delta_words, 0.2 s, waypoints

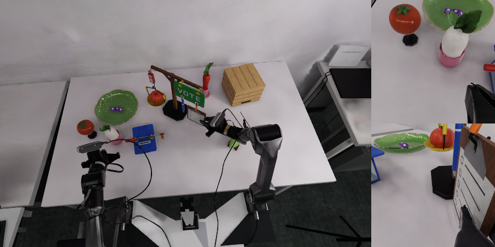R 69 950 550, -79 25 55, 57 0 82, 19. L -367 830 329, -23 66 71, 96 2 29, 0. Camera 1034, -2 87 49, 100 3 0

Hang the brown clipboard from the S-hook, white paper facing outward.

R right 14 up 4 near 10 tipright 1 close 1 L right 0
